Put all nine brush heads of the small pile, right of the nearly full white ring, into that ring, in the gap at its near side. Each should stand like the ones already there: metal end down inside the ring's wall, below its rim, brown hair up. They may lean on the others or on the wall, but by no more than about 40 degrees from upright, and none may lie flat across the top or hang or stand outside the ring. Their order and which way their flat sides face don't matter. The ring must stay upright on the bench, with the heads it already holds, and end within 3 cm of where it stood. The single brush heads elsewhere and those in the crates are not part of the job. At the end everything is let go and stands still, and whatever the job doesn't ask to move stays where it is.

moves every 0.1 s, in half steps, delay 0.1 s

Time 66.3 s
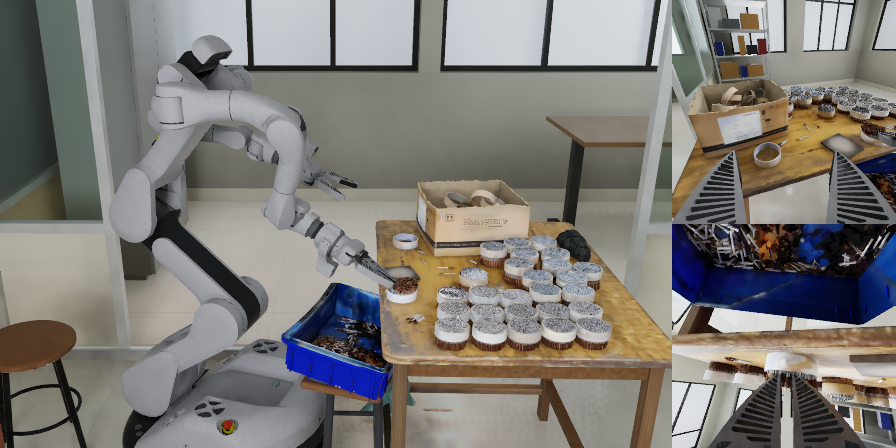C520 R541702682580545461536514592011e468596673 L515667778586540468465500406119e361611831

hold
hold
hold
hold
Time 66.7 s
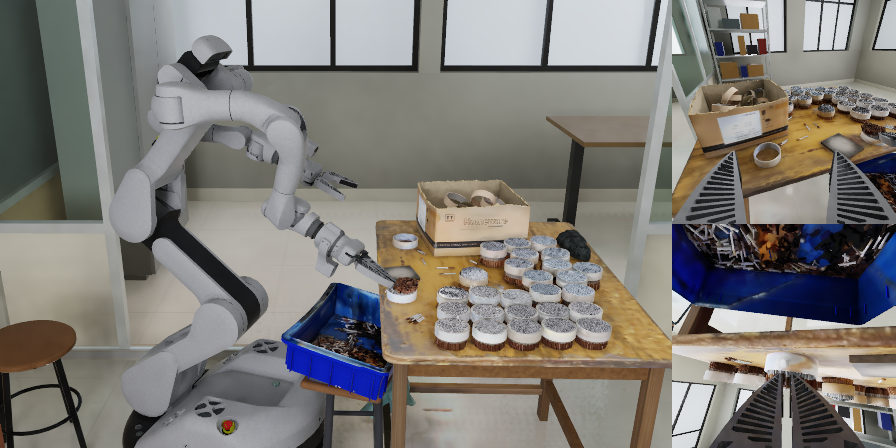C520 R541702682580545461537514592009e468596673 L515667778586540468465500406119e361611831

hold
hold
hold
R496498501
R492496503501500502500
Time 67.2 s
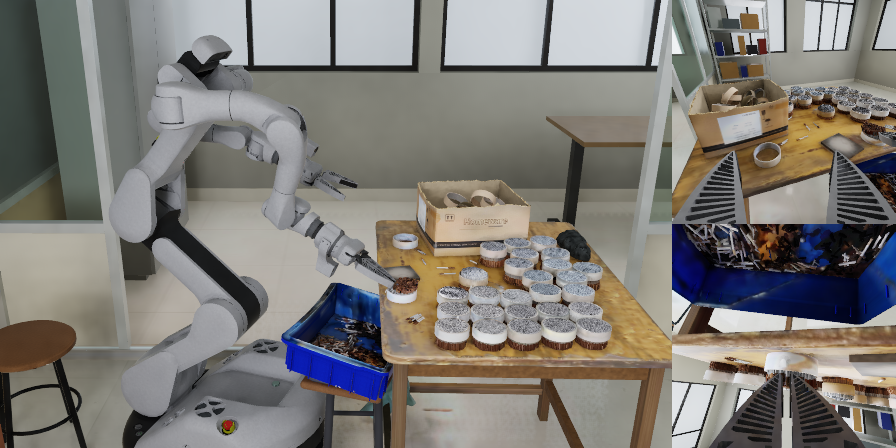C520 R541702682580545461537514592009e468596672 L515667778586540468465500406119e361611831

R484488508500500506500
R480476509500500511500
R479460506500500517500e500436470
R481446501501502519500e496416461
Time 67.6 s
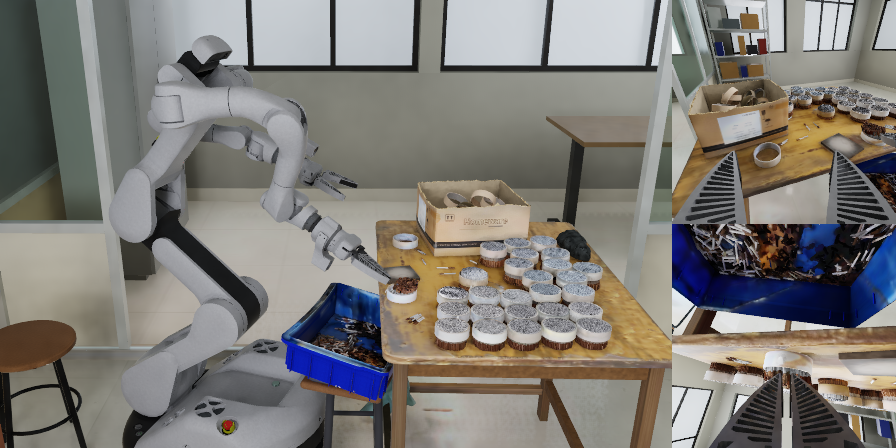C520 R537700685578550462535515592009e469591671 L515667778586540468465500406119e361611831

R493444481511524513490
R504450471520544508490
R511466449529558504500
R516476432534566500500e486494461
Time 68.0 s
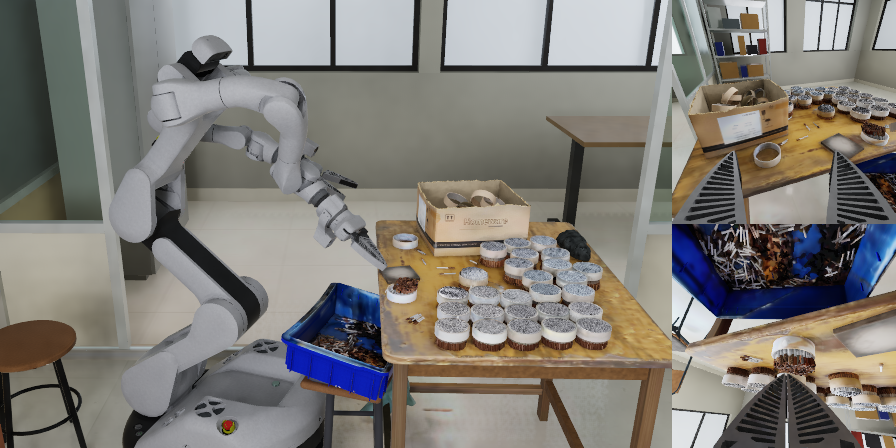C520 R536690684565562455551509585000e467582664 L515667778586540468465500406119e361611831

R515492418542572499500e482504456
R526490425547574494500
R523502413553580493500
R516516409557584494500
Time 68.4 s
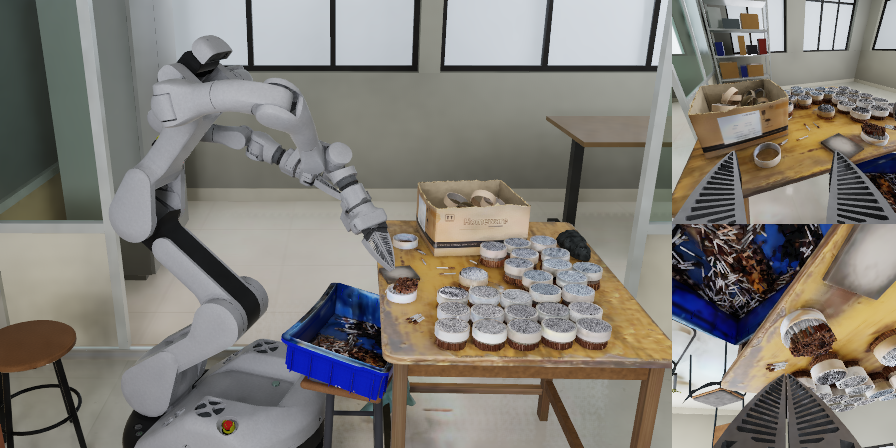C520 R541687671541577451586486550000e463584654 L515667778586540468465500406119e361611831

R510528407564586494500
R509536409567586492500e449562442
R504552413571586495500e449566453
R507554425574584494500
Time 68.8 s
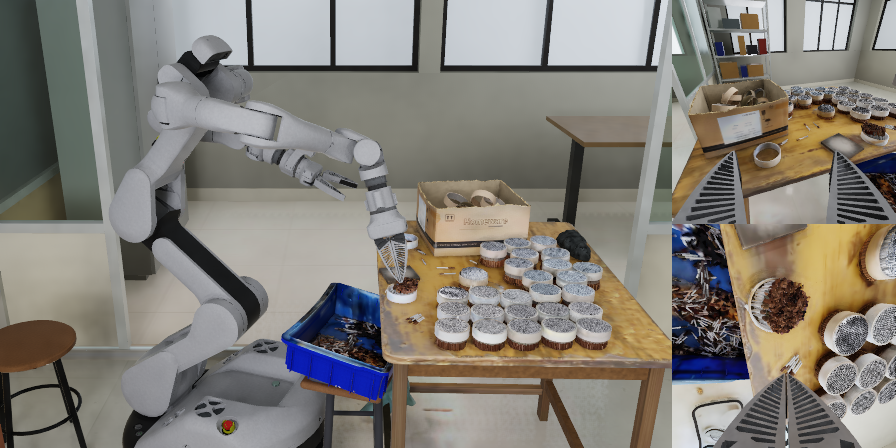C520 R547690653522595478593473475000e453598642 L515667778586540468465500406119e361611831

R498570441575580496500
R489580453577578500500
R485578469550552503500
R484572478525526504500
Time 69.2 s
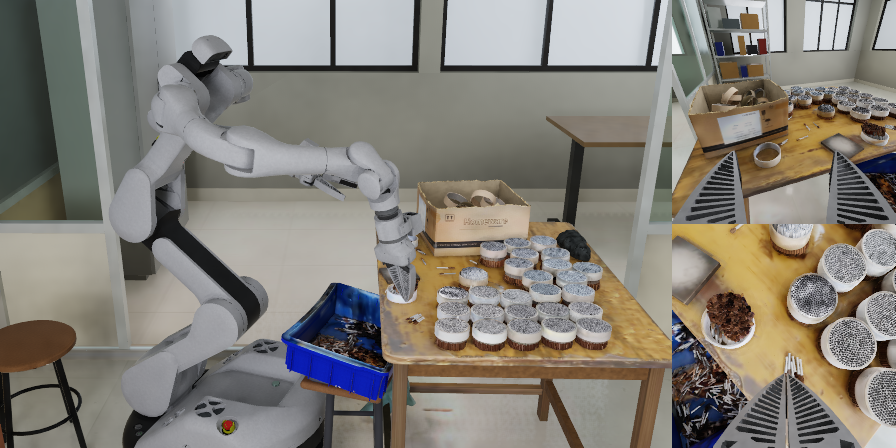C520 R548700645523597512569493428000e447609639 L515667778586540468465500406119e361611831

R492540503511508500500
R498516505
R498504507
R500502506
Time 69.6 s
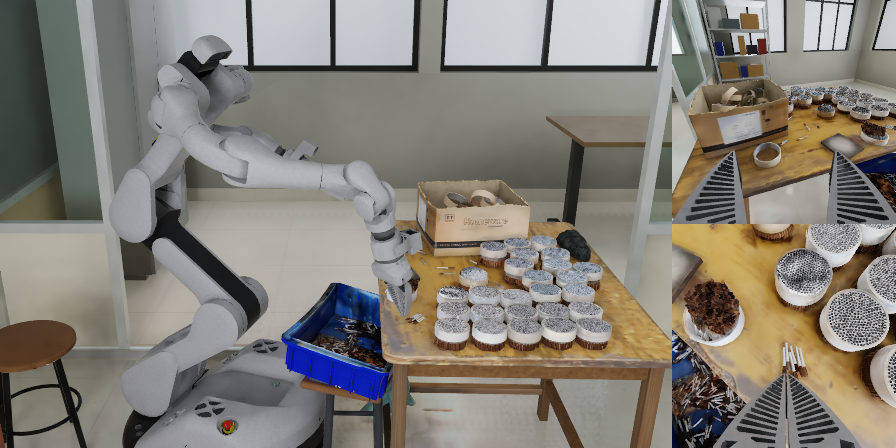C520 R546707643524596518564498423000e445614639 L515667778586540468465500406119e361611831

R500500504
hold
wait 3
R510504509
R520506518
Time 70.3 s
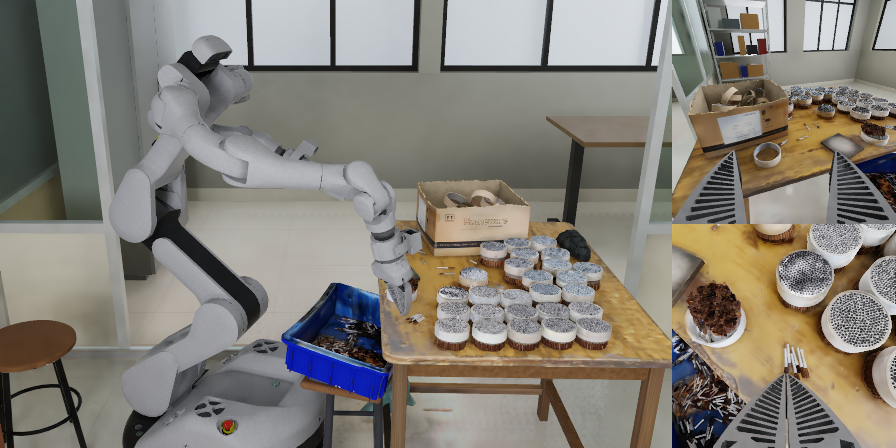C520 R547707644524595518564499423000e446614640 L515667778586540468465500406119e361611831

R521506518
R517506513
R510506505
R506504498
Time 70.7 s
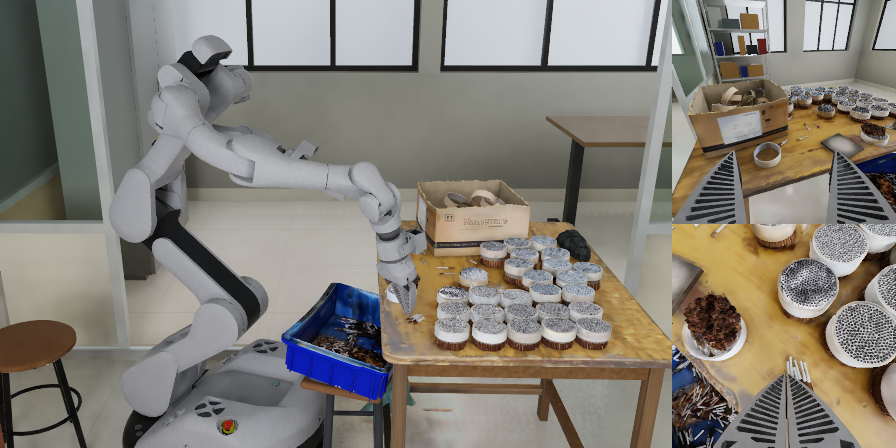C520 R550709647524595519564500423000e448614644 L515667778586540468465500406119e361611831

R502506493
R500508494
R500508494
R498510494
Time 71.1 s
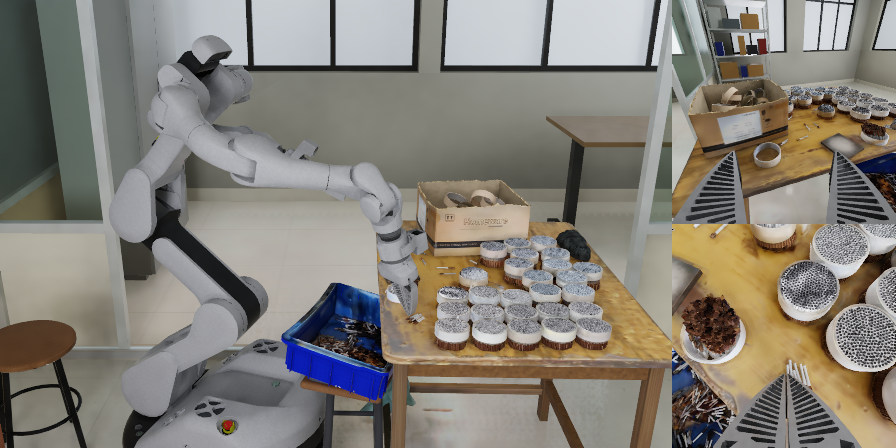C520 R551709648524595519564499423000e449615645 L515667778586540468465500406119e361611831

R495508493496502501500
R492506490496504501500
R484504487498510501500
R479504482501516502500
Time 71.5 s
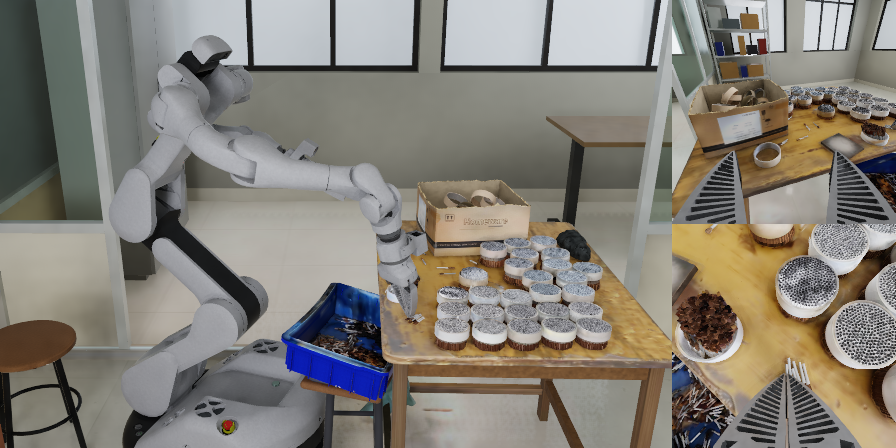C520 R550710647524595517562498422000e448615644 L515667778586540468465500406119e361611831

R470504483501518502500
R470504488501518502500
R466506489499518503500
R466506489499520503500
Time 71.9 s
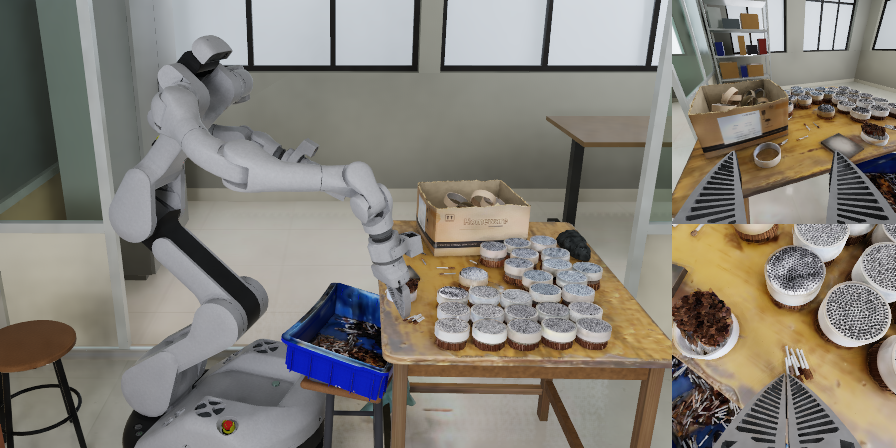C520 R545710644527595514551499414000e444617640 L515667778586540468465500406119e361611831

R476504494499512503500
R485506495
R496494500
R497488499
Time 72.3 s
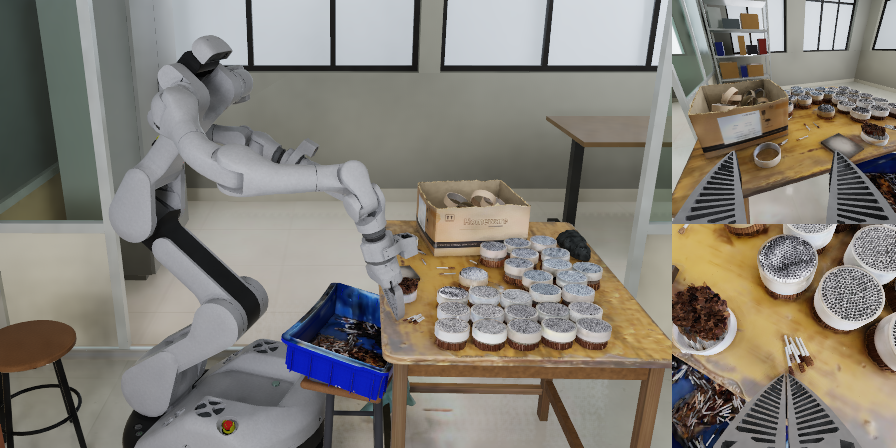C520 R542710644526596513546499411000e442618640 L515667778586540468465500406119e361611831

R489484493495502510515
R483482487490504519515
R483486483489504521512
R487490483490504519500
